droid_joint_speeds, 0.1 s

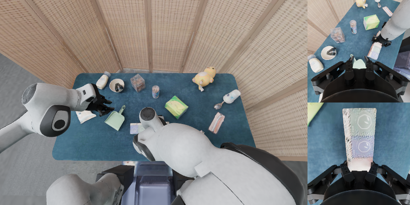R joints 34 18 2 -144 -1 162 77, 369 28 30, -1 0 -100, -100 -9 0, 64. L joints 130 45 -117 -154 21 141 6, 432 249 261, 25 -40 -88, -85 -52 0, 35. Camera 213 -18 869, 39 4 -92, 7 -100 -1

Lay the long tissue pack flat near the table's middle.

[0.01, -0.01, -0.01, -0.01, 0.00, 0.00, -0.02, 0.72, 0.00, 0.00, 0.00, 0.00, 0.00, 0.00, 0.00, 0.58]
